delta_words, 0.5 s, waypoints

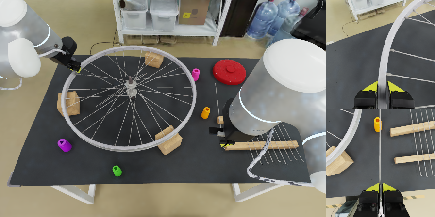R 214 548 244, 1 100 9, 100 0 -7, 4. L -380 639 642, 13 94 32, 93 0 -38, 14. Camera 722, 3 83 56, 100 -4 0

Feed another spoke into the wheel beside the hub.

R left 99 up 44 away 5 cw 5 tipleft 2 close 4 L right 0 tipaway 0 close 14
